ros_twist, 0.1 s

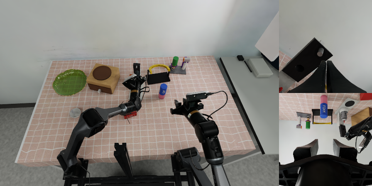R 206 -261 314, 83 12 -54, -14 99 -1, 34. L 471 -70 226, 98 -15 9, -17 -69 71, 0. Camera -158 -44 950, 55 -3 -83, -6 -100 0

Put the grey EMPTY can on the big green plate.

right_twist: {linear: {x: 0.038, y: 0.007, z: -0.003}, angular: {x: -0.02, y: 0.08, z: 0.02}}
right_gripper: {position: 0.035}
left_twist: {linear: {x: 0.003, y: 0.020, z: -0.026}, angular: {x: 0.16, y: 0.01, z: -0.07}}
left_gripper: {position: 0.000}
